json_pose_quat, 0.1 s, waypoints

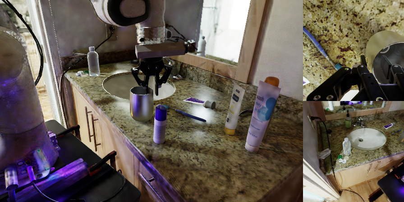R 370 -138 102, 3 -2 -100, -82 57 -3, 30. Camera -98 -572 379, 66 61 -44, 69 -73 1
{"arm": {"position": [0.370, -0.138, 0.102], "rotation": [0.007, -0.462, 0.887, -0.015], "gripper": 0.030}}

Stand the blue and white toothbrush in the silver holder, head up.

{"arm": {"position": [0.367, -0.137, 0.105], "rotation": [0.009, -0.463, 0.886, -0.019]}}
